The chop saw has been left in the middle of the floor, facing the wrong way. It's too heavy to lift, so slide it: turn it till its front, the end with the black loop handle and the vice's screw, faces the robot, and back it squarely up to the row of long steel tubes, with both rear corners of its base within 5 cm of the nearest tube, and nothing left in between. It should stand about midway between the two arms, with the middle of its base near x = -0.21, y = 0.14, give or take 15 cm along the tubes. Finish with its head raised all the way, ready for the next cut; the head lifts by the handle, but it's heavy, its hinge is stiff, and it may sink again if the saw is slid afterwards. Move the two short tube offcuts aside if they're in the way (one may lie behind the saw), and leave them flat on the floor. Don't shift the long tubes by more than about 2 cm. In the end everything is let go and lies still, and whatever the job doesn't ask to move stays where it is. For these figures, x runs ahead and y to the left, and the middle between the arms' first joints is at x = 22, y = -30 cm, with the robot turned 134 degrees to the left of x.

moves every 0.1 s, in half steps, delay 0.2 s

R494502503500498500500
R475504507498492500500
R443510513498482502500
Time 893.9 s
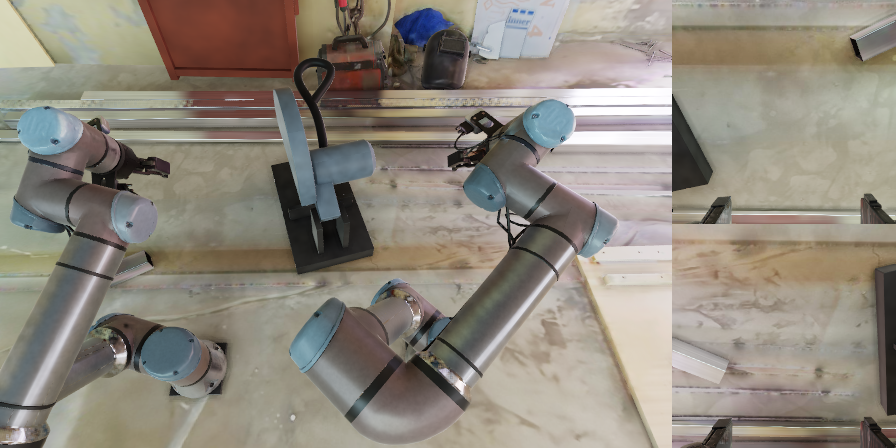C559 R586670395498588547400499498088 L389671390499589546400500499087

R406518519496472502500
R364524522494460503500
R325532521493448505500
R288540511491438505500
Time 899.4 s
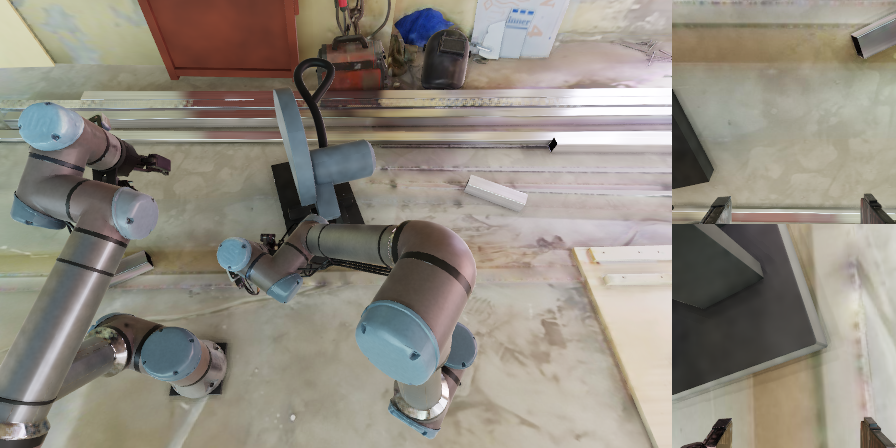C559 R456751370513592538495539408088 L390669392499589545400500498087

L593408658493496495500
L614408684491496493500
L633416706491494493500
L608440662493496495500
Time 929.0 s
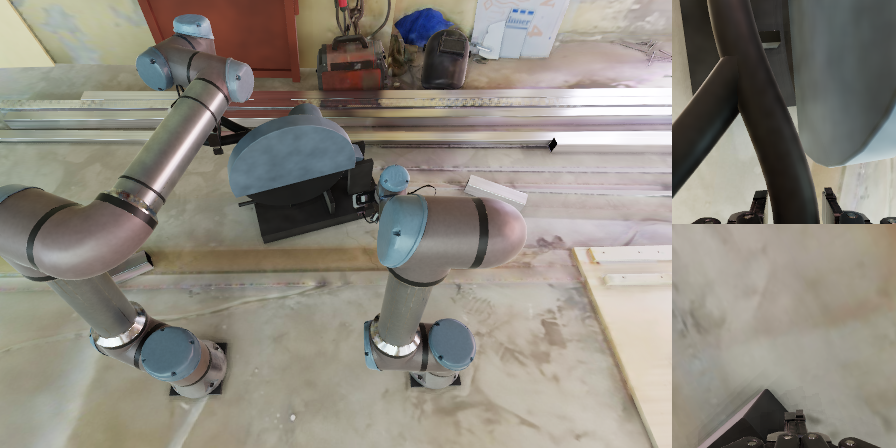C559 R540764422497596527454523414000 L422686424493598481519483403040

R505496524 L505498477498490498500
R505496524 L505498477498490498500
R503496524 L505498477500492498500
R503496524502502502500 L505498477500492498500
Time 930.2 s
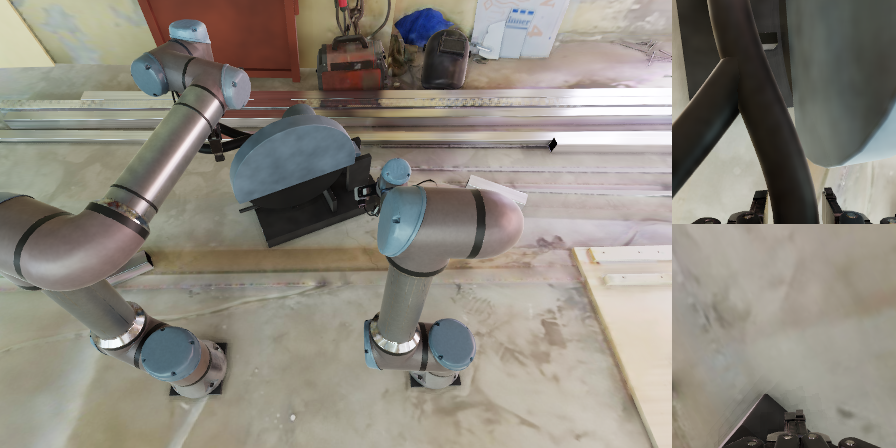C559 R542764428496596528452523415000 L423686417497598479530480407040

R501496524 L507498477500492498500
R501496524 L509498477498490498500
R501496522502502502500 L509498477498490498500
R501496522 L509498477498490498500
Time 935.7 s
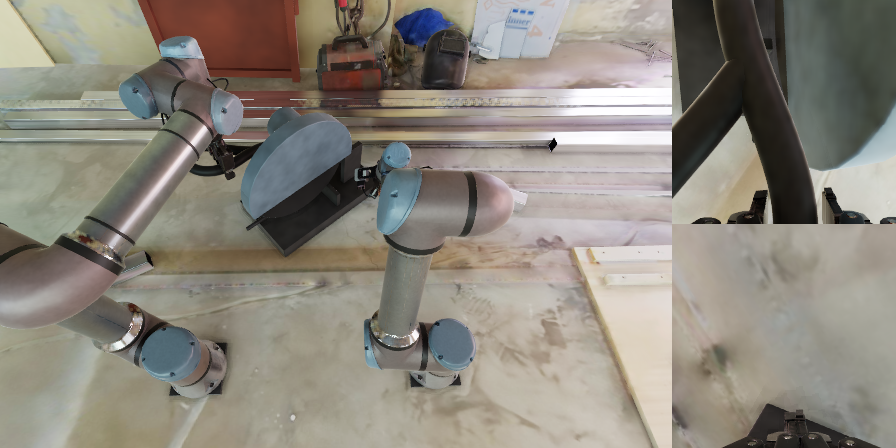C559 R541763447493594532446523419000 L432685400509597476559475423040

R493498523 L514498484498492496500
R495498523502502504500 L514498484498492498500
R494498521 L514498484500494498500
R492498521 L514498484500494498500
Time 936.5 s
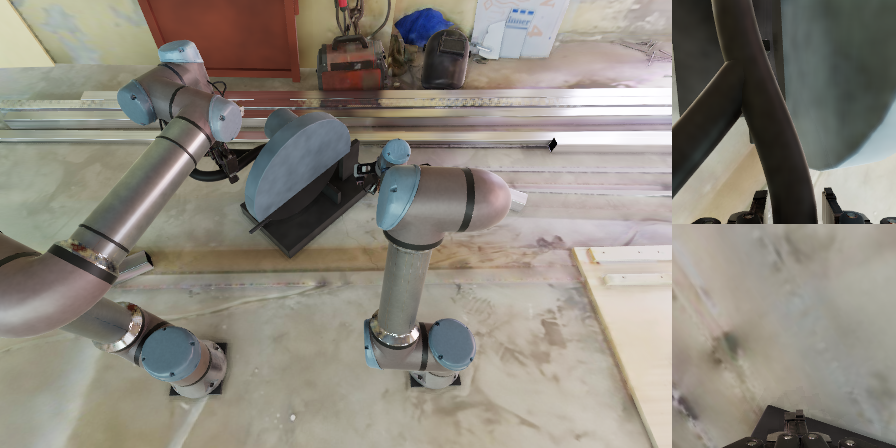C559 R540763451491594533445523420000 L434685397512596476563474427040

R492498521 L516500484498492498500
R492498521 L516500484500492498500
R490498521502502504500 L516500484500492498500
R490498521 L516498486500492498500
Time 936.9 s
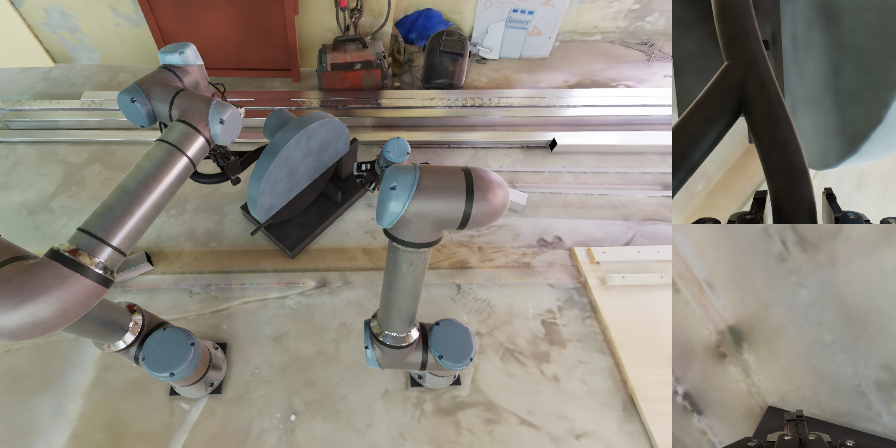C559 R540763453491594534444523420000 L436685395514596476566473429040

R490498521 L516498486498492496500
R490498521500502504500 L516498486498492496500
R490498521 L516498486498492496500
R490498521 L516498486498492498500
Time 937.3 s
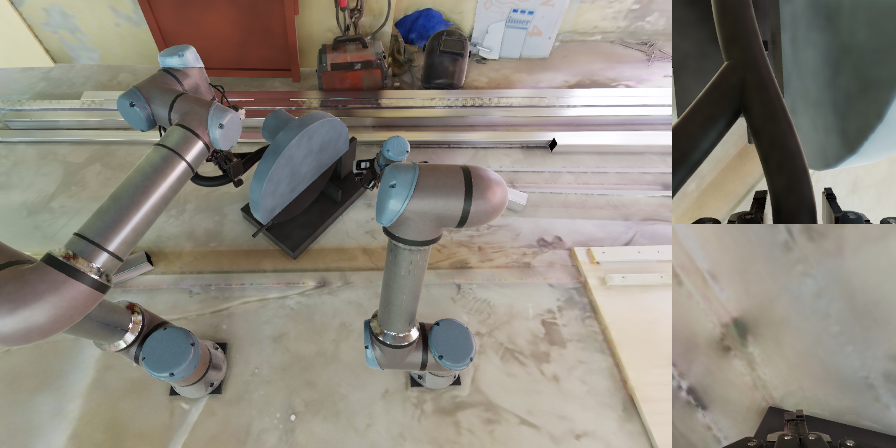C559 R539763455490593534443523421000 L438685394515596476568473432040

R490498519500502504500 L516498486500492498500
R490498519 L516498486500492498500
R490498519 L516498486500492498500
R490498519502502504500 L516498486500492498500
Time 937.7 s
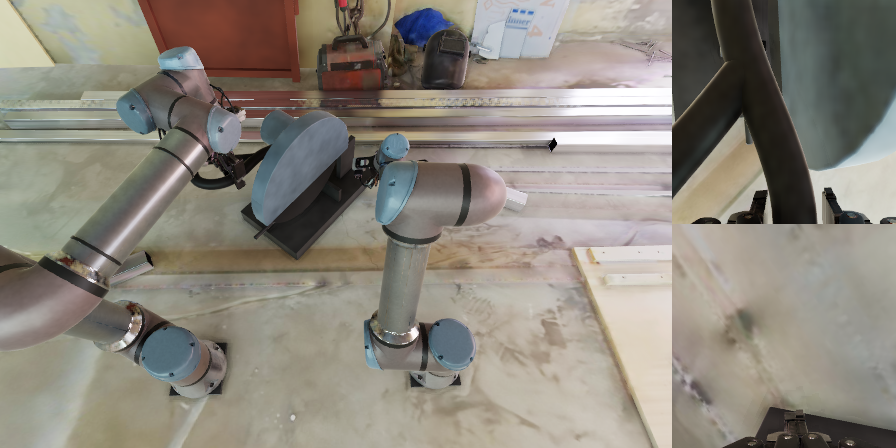C559 R538763457489593534442522421000 L439685392517596476570471435040

R490500519 L516498486498494498500
R500500500500500500500 L500500500500500500500
R500500500
hold
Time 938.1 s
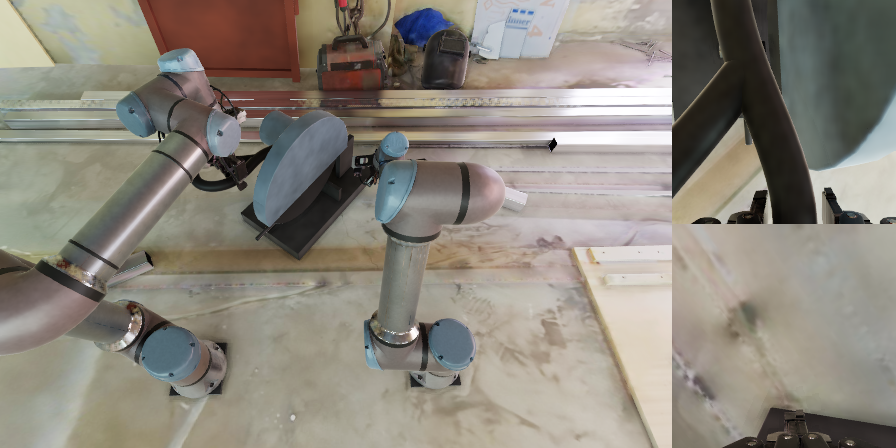C559 R537763459489593535441522422000 L440685391518596477572471437040

hold
hold
hold
hold
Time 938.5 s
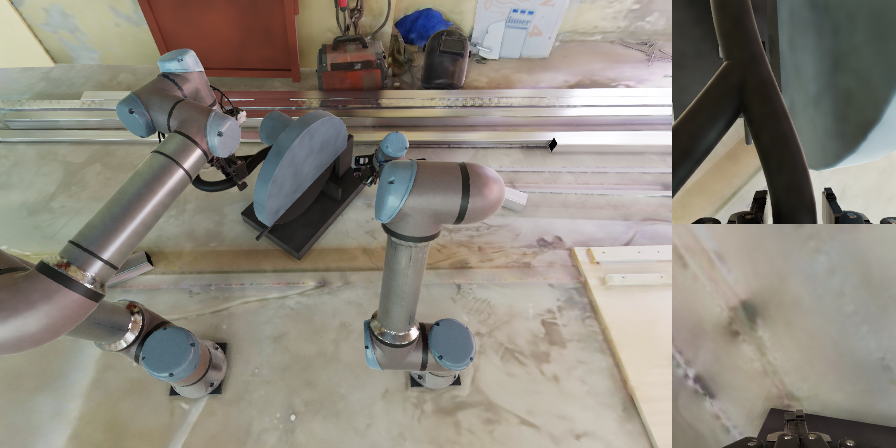C559 R537763459489593535442522422000 L440685391518596477572471437040

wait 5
L502500498
R498500500500498502500 L502500498500498500500
R498502502 L504500498
R498502502502496502500 L505500495500496500500
R497502506 L507500493
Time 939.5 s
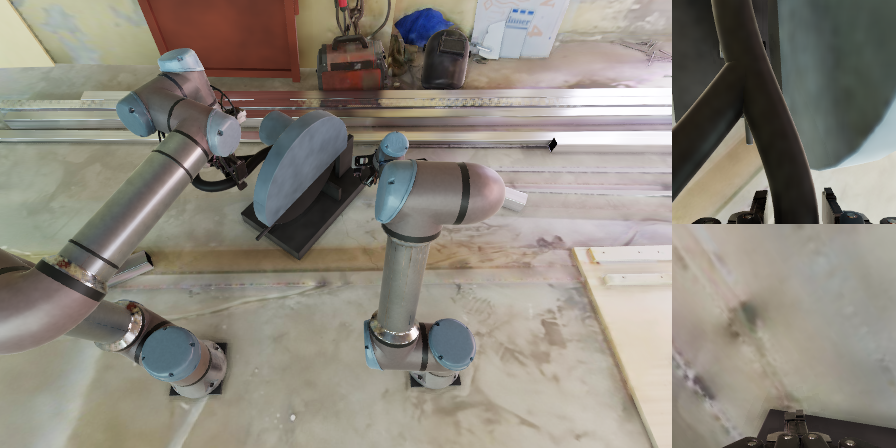C559 R537763459489593535442522422000 L440685391518596477572471437040

R495502509 L509500493500494498500
R493502511 L511500491
R489500513500500502500 L513500490498494498500
R488496518 L515498488498494498500
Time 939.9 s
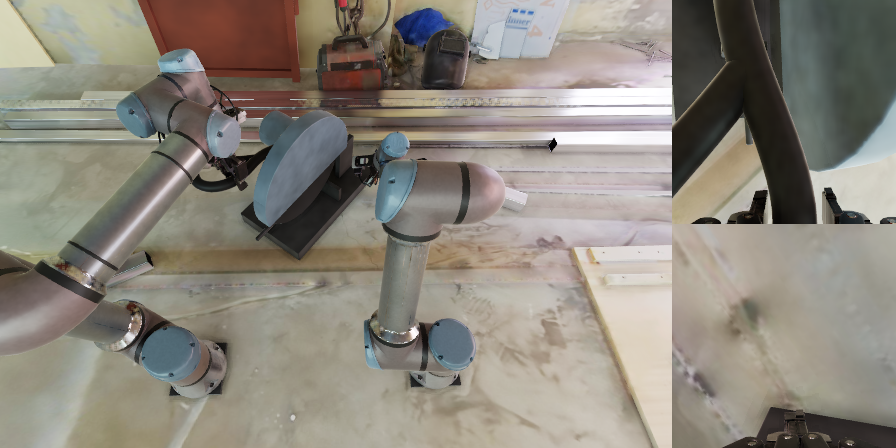C559 R537763460488593535443522421000 L440685391518596477573472438040

R486496518 L515498488498494498500
R486496518500502504500 L515498488500494498500
R484496520 L515496488500494496500
R484496520 L517496488500492496500
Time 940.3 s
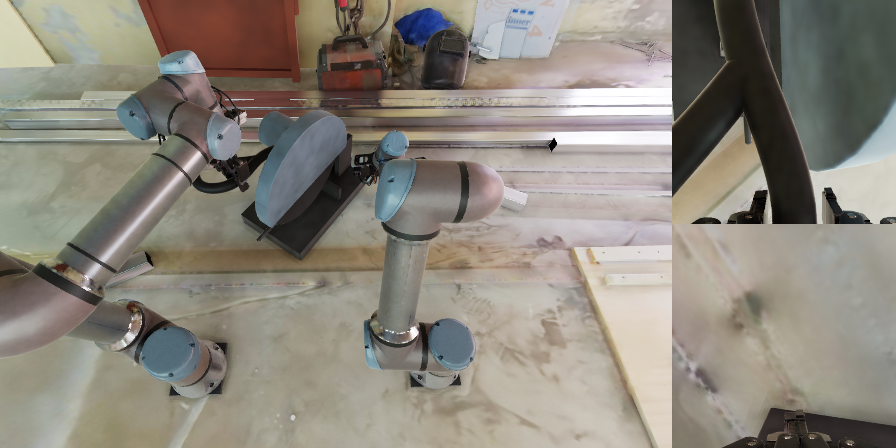C559 R536763461487593535443522421000 L442685390519595477575471440040

R484498522500502504500 L517496488500492496500
R484498522 L517498488500492496500
R484498522502502504500 L517498488500490496500
R484498522502502504500 L517498490500490496500
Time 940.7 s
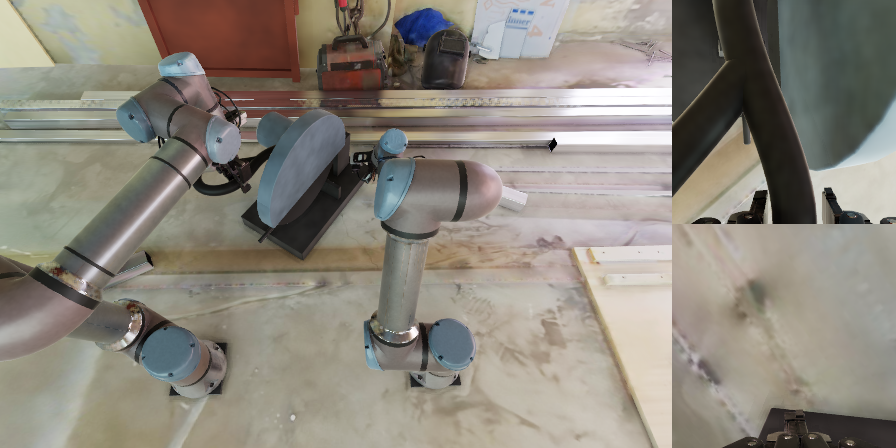C559 R535763463487593535442521422000 L443685389521595477577470443040

R484498522503502506500 L519498490500490496500
R482498522 L519498490500492498500
R482498522 L519498490500492498500
R482498522500502504500 L519498490500492498500
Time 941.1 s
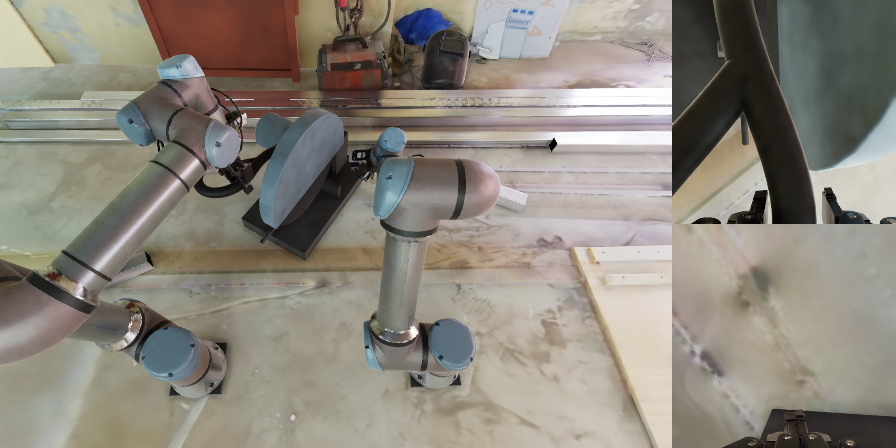C559 R534763466486592536441521422000 L444685387522595478579469447040

R482498522 L519498490500490496500
R482498520500502504500 L519496490500490496500
R482500520501502506500 L519496490500490496500
R482500520501502506500 L519498490500490496500
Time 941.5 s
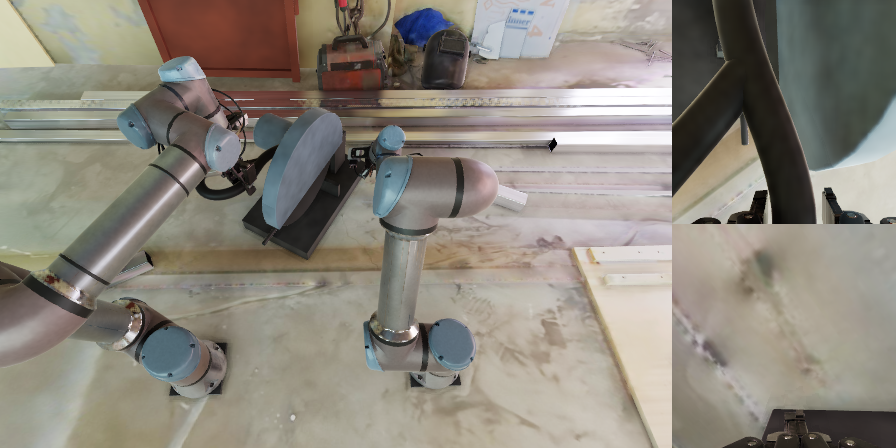C559 R532763468484592537440521423000 L446685386524595479581469450040

R480500520501502506500 L519498490500492496500
R480500520 L519498490500492496500
R480498520500502504500 L519498490500492496500
R480498520 L519498490500492496500
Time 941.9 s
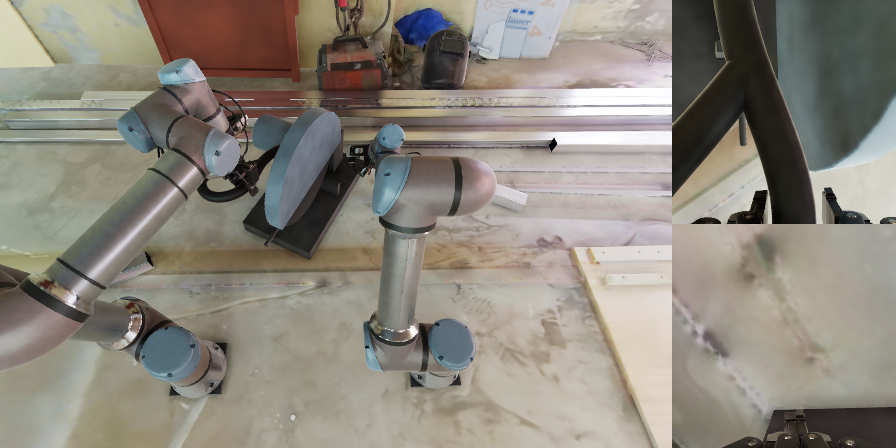C559 R531763471483591537439519424000 L448684385526595480582468453040

R480498520500502504500 L519498490500490496500
R480498520 L519498490500490496500
R480500520501502506500 L519498492498490496500
R480500518 L517498492498492496500
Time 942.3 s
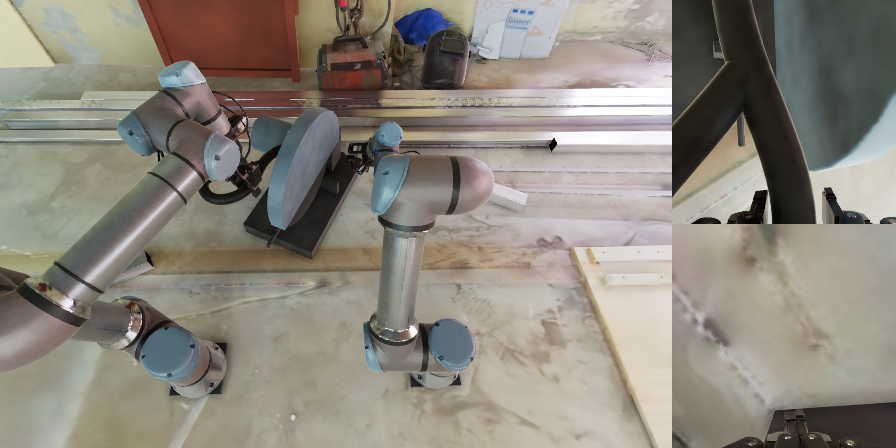C559 R529763473482591537438519424000 L450684384527594481584467457040

R480500518 L517496492500492496500
R478500519501502506500 L517498494500492498500
R478498519 L517498494500492498500
R478498519 L515498494500492498500
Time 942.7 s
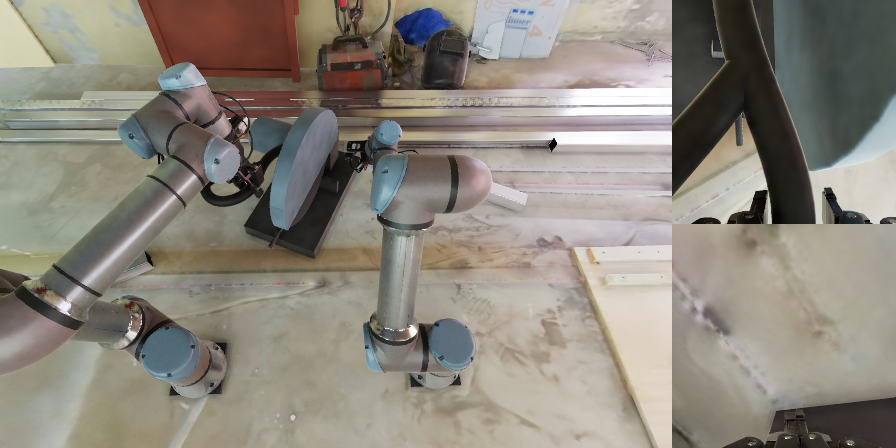C559 R528763475481591538437518425000 L451684384529594481585465460040

R478498519500502504500 L515496494500492496500
R478500519 L515496494500492496500
R478500519500502504500 L516496496500492496500
R478500519 L516496496500492496500
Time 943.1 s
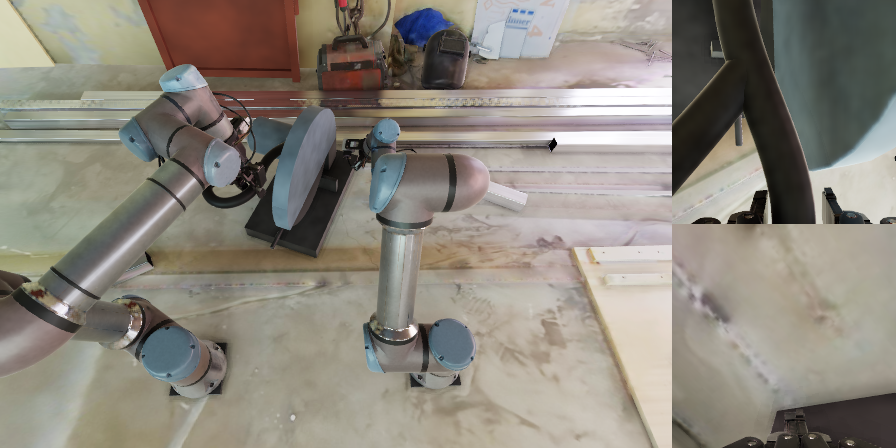C559 R526763477480590538436517425000 L453684383530594482586465463040

R476500519501502506500 L516498496500492496500
R476500517 L516498496500492496500
R476500517501502506500 L516498496500492496500
R476498517 L516498496500492498500
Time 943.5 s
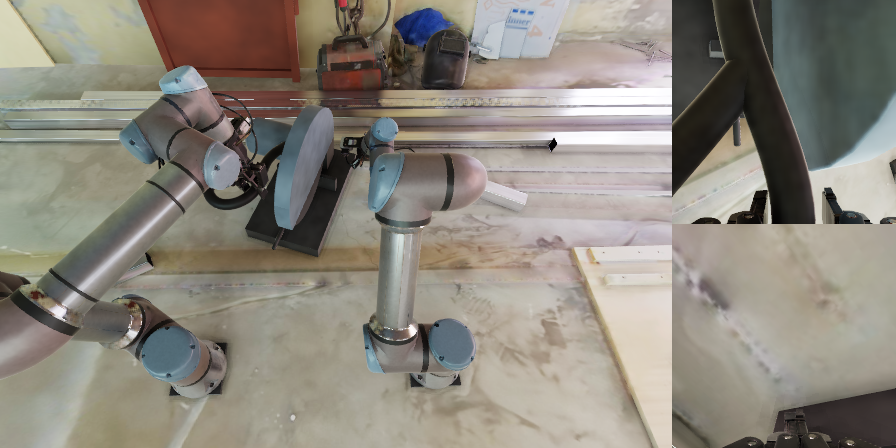C559 R524763480479590538435516426000 L454684383532593483587464467040

R476498517499500506500 L516498496500492498500
R476498519 L518498496502492498500
R476500517499500506500 L518498496502492498500
R476500517 L518498496502492496500
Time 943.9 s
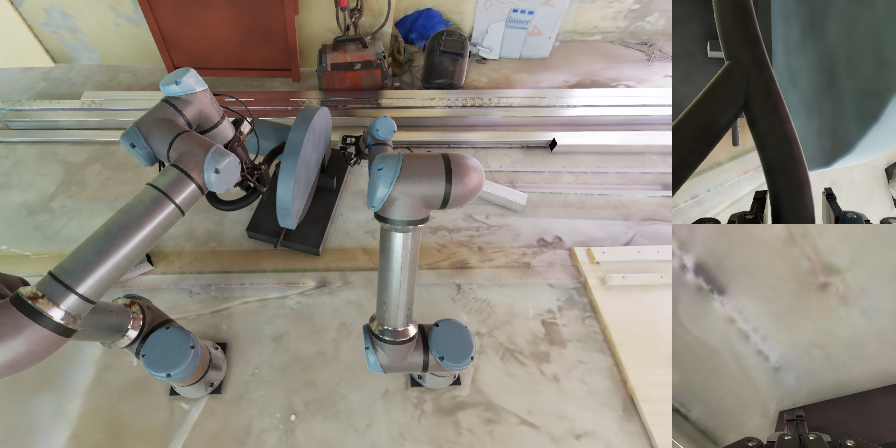C559 R522763482477589539434515426000 L456684382533593484588463470040

R476500517501502506500 L518496496500492496500
R476500517 L518496496500492496500
R476500517 L520496496500492496500
R476500517501502506500 L522496495500492496500
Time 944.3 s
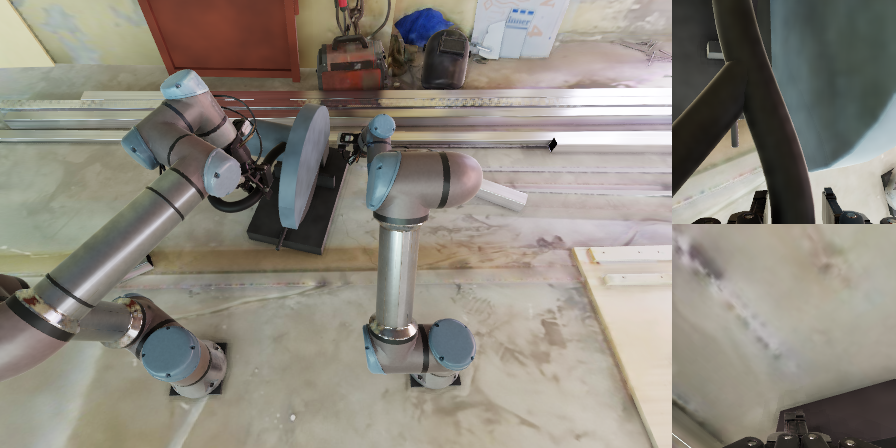C559 R520763484476589539434514427000 L457684382534593485589463474040

R476498517 L522496497500492496500
R478500517499502506500 L522498497502492496500
R478500517 L522498497502490496500
R478500515 L522498497502492496500
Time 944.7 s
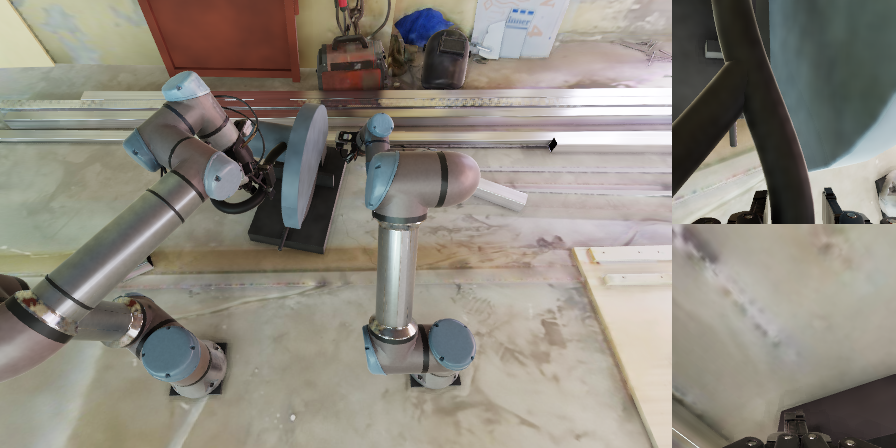C559 R518763486474588539433513427000 L459684382536592486589462477040

R480500515499500506500 L522498497500492498500
R480500515 L520498498500492498500
R481500512 L520496498500492498500
R481500512499500506500 L520498498500492496500
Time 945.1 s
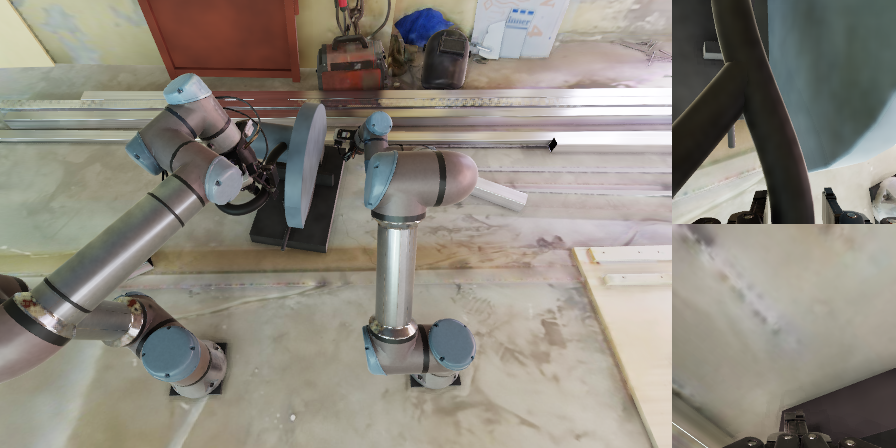C559 R516763488473588539432511428000 L462684381537592488590461481040

R481500512 L522496497502492496500
R481500512 L522496497502492496500
R481500510498502504500 L522496497502494496500
R483500510 L522498497502494498500
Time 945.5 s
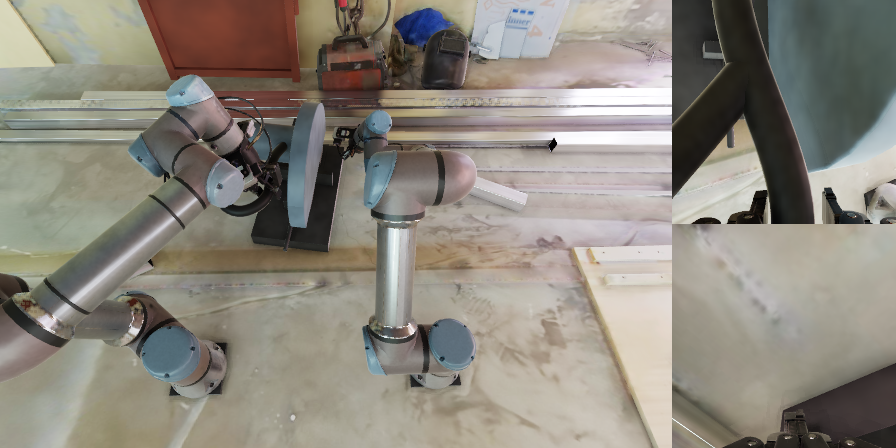C559 R514762489471588539432510428000 L463684381538592489590460484040

R483500510498502504500 L522498497500494498500
R483500510 L522498497500494498500
R485500510499500506500 L522498497500494498500
R485500510 L522498497500494496500
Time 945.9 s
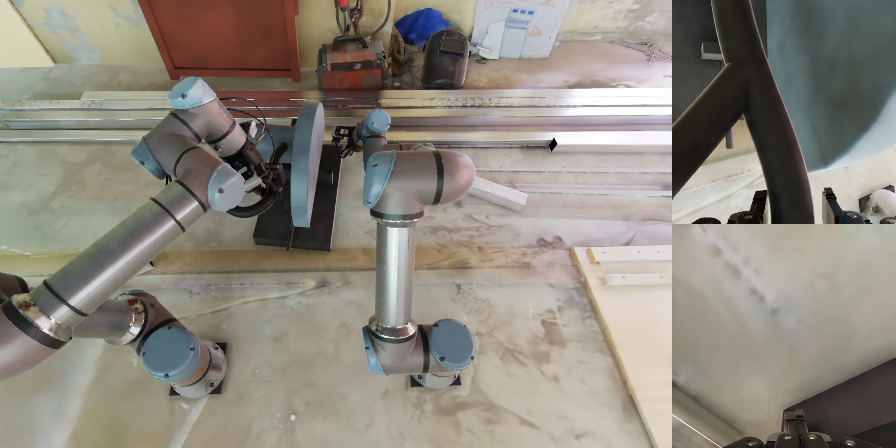C559 R513762491470587539431508428000 L466684381540591490590459487040

R485500510 L522498499502494496500
R485500508498500504500 L520498500502494496500
R487500508 L520496500502494498500
R489500505500502504500 L516496500
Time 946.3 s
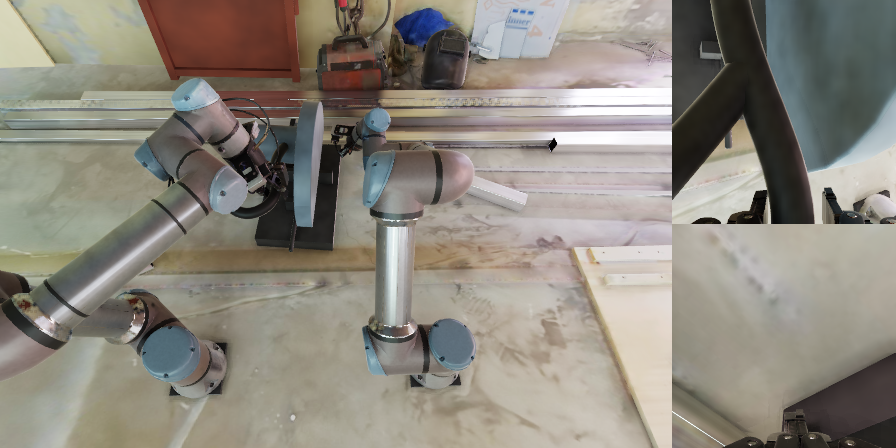C559 R512762492469587539431507428000 L468684381541591491590459490040

R489500505 L516496498
R489500505 L516496498500496498500
R489500505500500504500 L514496498
R489500505 L514496498
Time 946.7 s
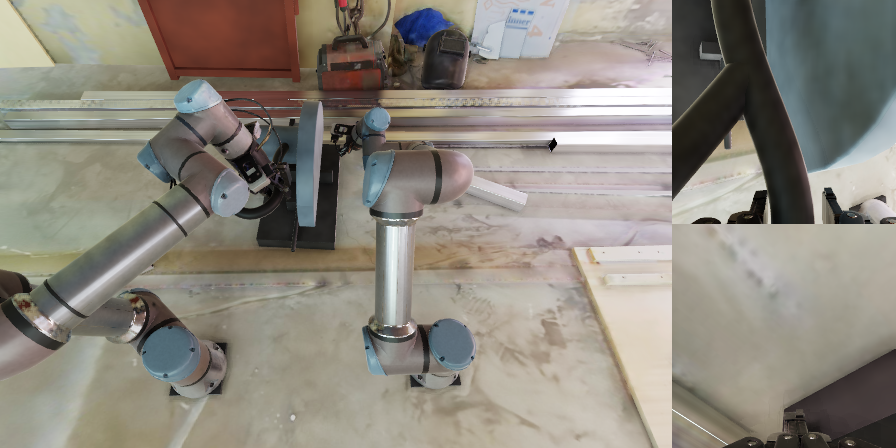C559 R511762493468586539430506429000 L470684381541591492591459492040

R489500505 L514496500502496496500
R491500505 L514498500
R491500505 L514498500
R490500503498500502500 L512498501
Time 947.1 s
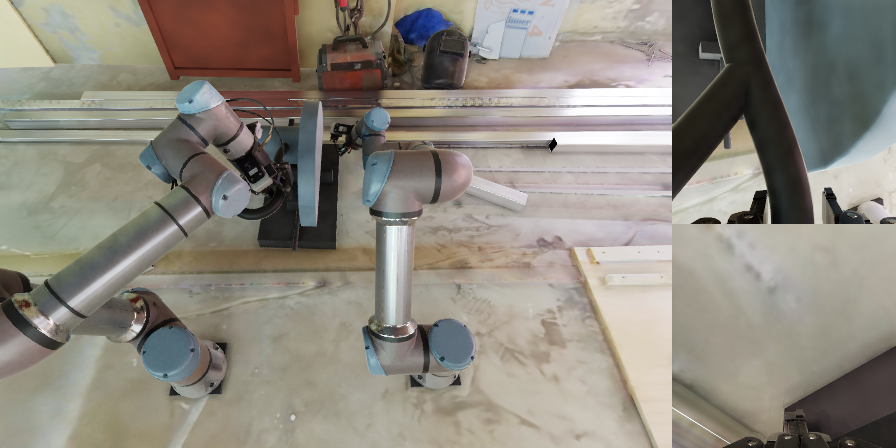C559 R510762493467586539430506429000 L471684381541591493591458493040

R490500503 L512498499500498498500
R490502503 L512498499
R490502503 L512498499
R492502503 L512498499
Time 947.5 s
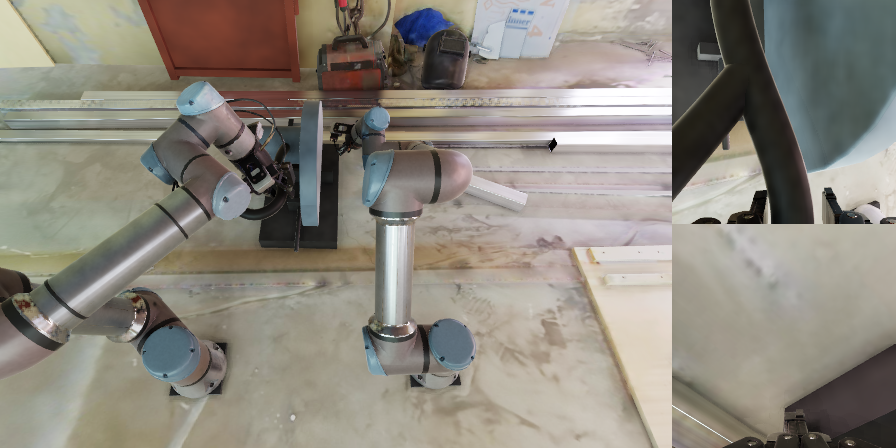C559 R510762494467586539430505429000 L472684381542590494590457494040

R492502503498500502500 L512498501500498498500
R492500503 L512498501
R490500503 L512498501
R490500503 L512498501502498498500
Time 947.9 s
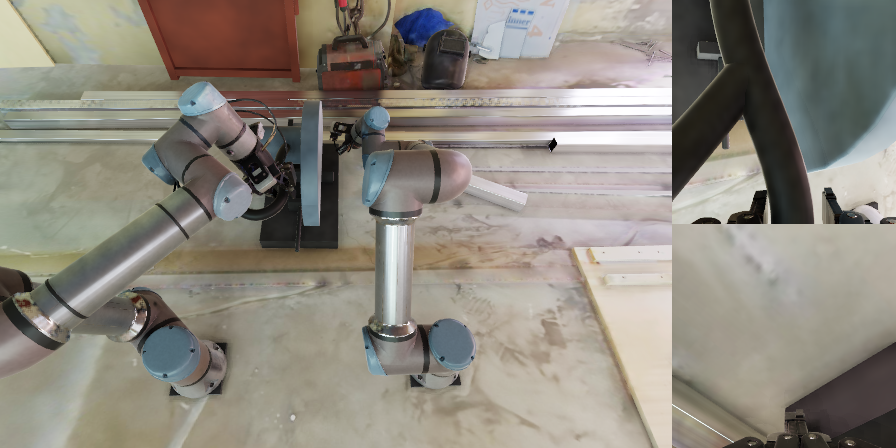C559 R510762494466586539430505429000 L473684381542590494590457495040

R492500501 L510498501
R492500501 L508498501
R492502499 L506498499
R494502499 L504498500
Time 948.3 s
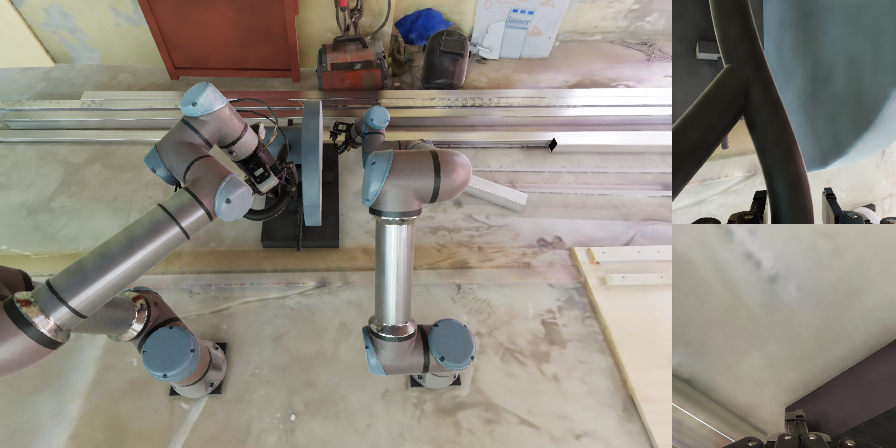C559 R509762495466586538430504429000 L474683381543590494590457496040

R494502499 L504498500
R494502499 L504498500
R494502499 L504498500
R494502499 L504498500
R494502499 L504498500
R494502499 L504498500
R494502499 L504498500
R494502499 L504498500
R494502499 L504498500
R494502499 L504498500
R502502500 L497500490501510512512
R512502499 L492504483505518524512
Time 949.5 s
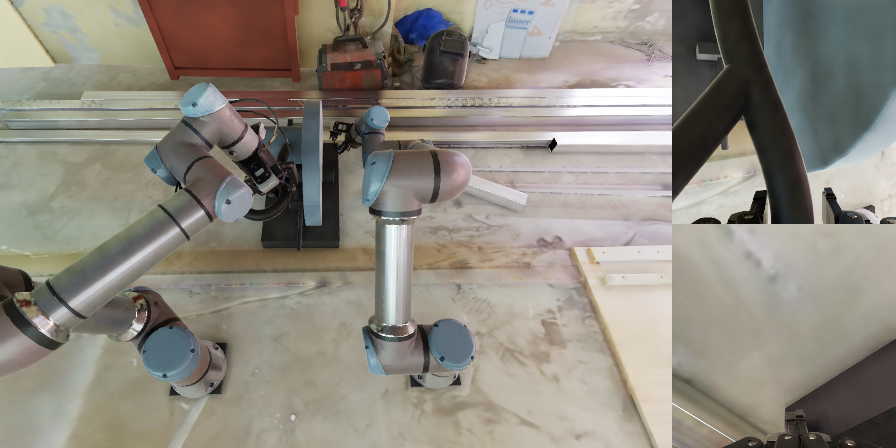C559 R509762495466586538430504429000 L474683381543590495590457496040

R518498500 L489504475506530534512
R526496499 L487506471507538539512
R528488499 L486504469509544541507
R526478499 L486504469509546543500
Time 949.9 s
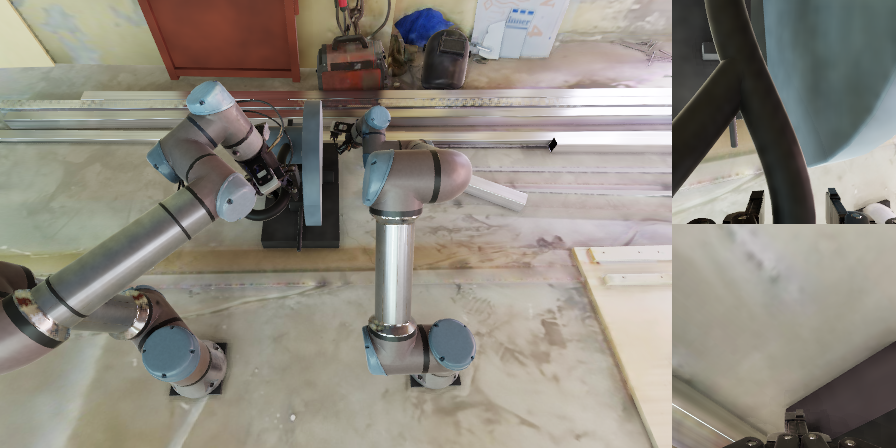C559 R510762495465586538430504429000 L473684379536593493593464490049

R524472499 L484502470511548543500
R522468499 L482502470511548543500
R522468499 L481502472513548543500
R520466500 L479502472513548543500
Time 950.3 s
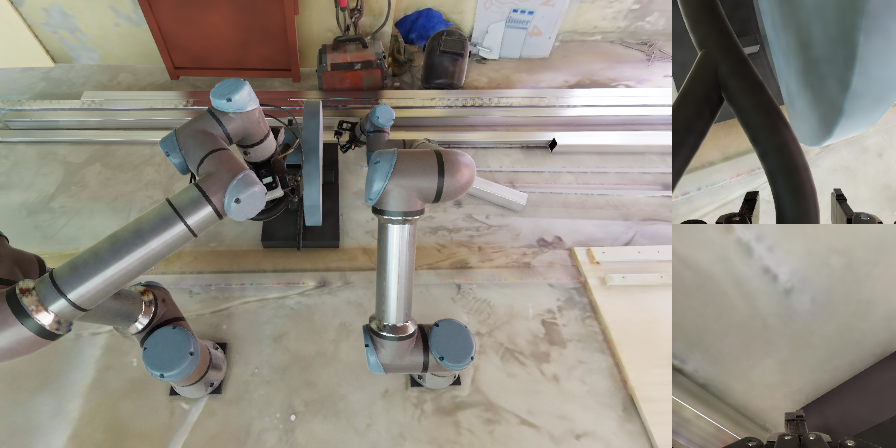C559 R513760495465586538430504429000 L472685376517598492594481472052

R520466500 L477502475517546544500
R520466500 L477500475517546544500
R520466500 L475500477521546544500
R520466500 L473498479521544544500
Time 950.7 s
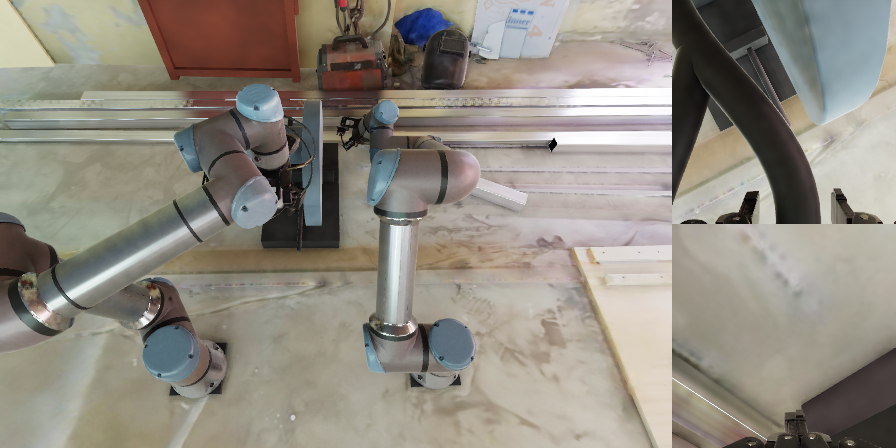C559 R516757495465586538430504429000 L469685372498600496588500453052

R520464500 L474496481523544544500
R520464502 L472494483525544541500
R516472502 L472494485527546539500
R510480501 L472496487527546537500
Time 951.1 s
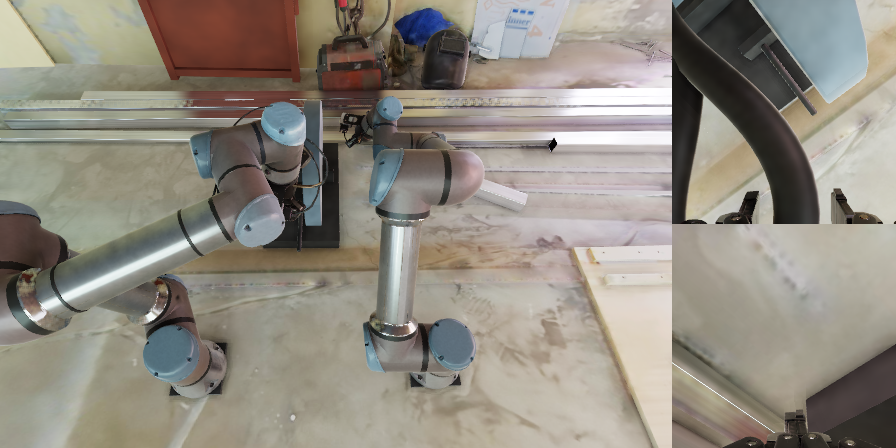C559 R518753495465586538430503429000 L466685369480598507576520439052

R506486501 L475496491528548535500
R502492502 L477496493528550533500
R502494502 L479496496530552529500
R500496502 L480494498529554525500
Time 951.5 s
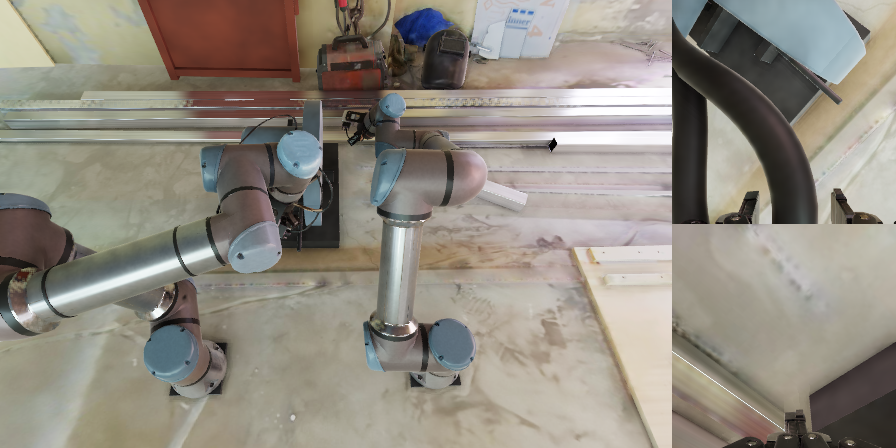C559 R520751495465586538430503429000 L462685368467592523559539429052

R500496502 L482494500529556521500
L484494502528556519500
L486496504530556515500
L489496505530558513500
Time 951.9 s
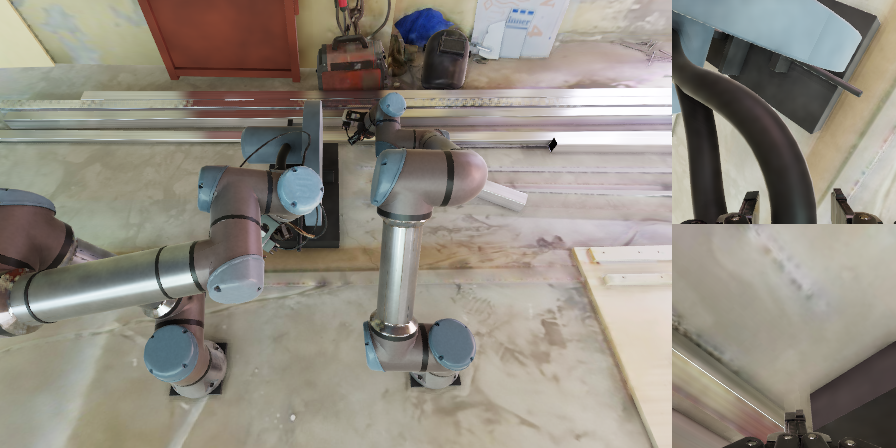C559 R520750495465586538430503429000 L460684368465584541538553424052

L491496505529558511500
L493496507531558506500
L493494507531558504493
L495494507532558502493
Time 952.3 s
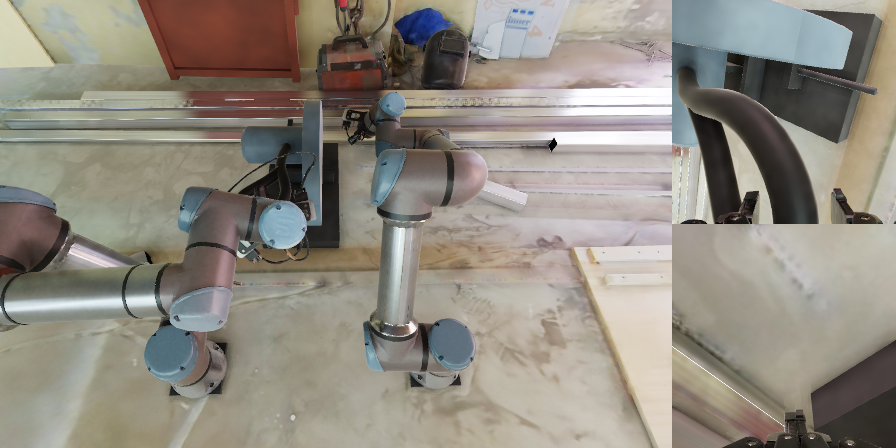C559 R520750495466586538430504429000 L458683368472576559516564425052

L497496506524544501486
L498498504516530500486
L500500502510516501489
L500500502504508500493
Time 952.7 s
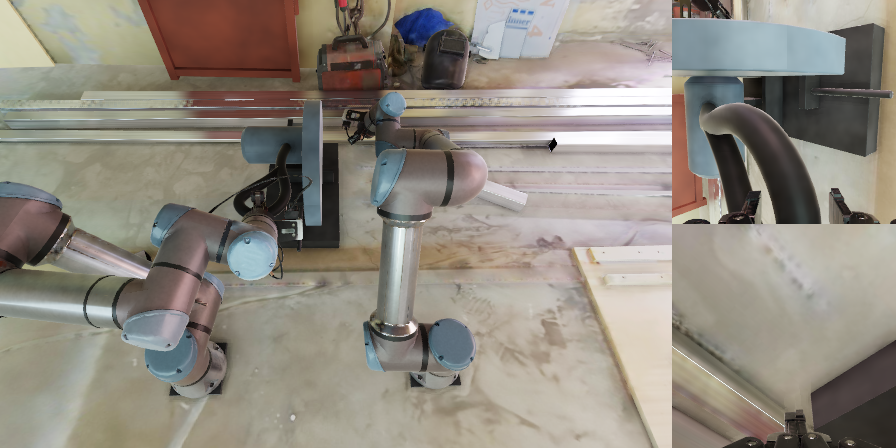C559 R520750495466586538430504429000 L458682369486568572499573432047

hold
hold
hold
hold
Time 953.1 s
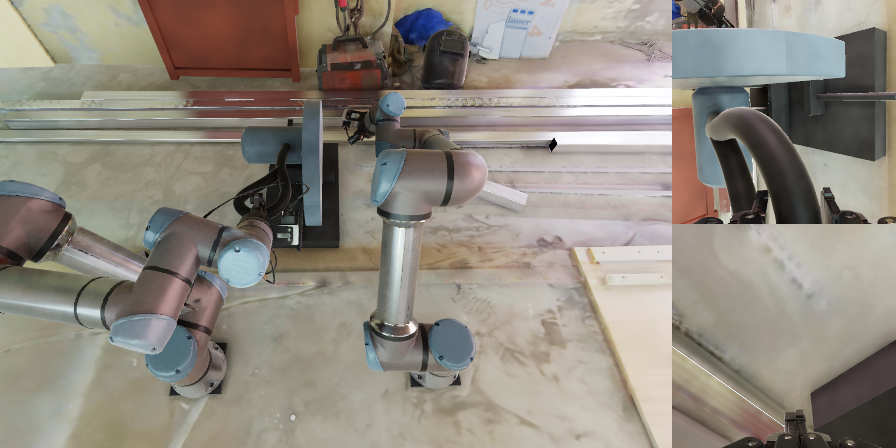C559 R520750495466586538430504429000 L457682369490565575496575434038

hold
hold
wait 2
L500502498500500500461
L500502498500500500461
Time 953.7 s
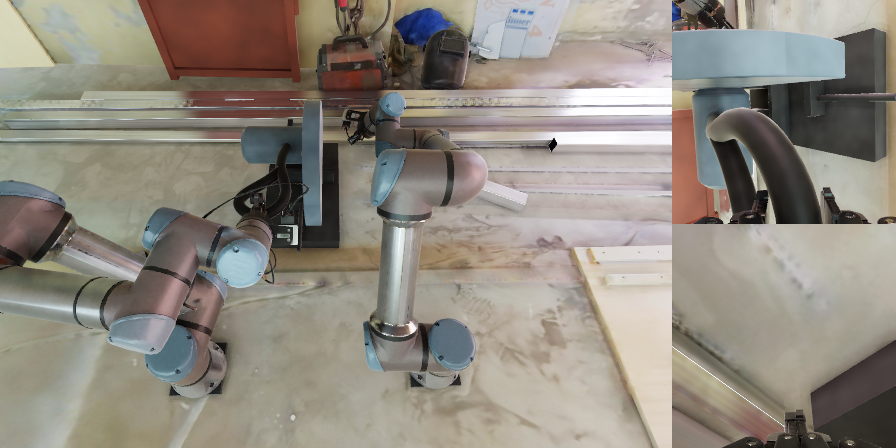C559 R520750495466586538430504429000 L458682369491565575496575434038

L500500500500500500461
hold
L498502498500500502468
L498502498500500502468
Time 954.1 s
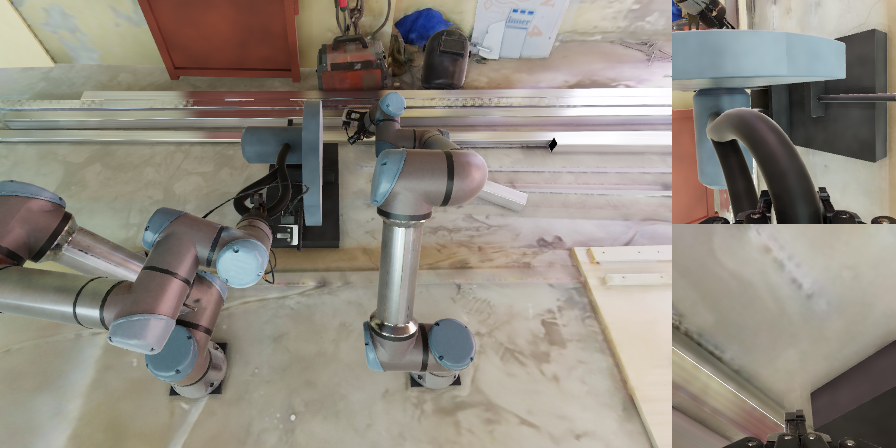C559 R520750495466586538430504429000 L458682369491565575496575434032

L498502498500500502468
hold
hold
hold
hold
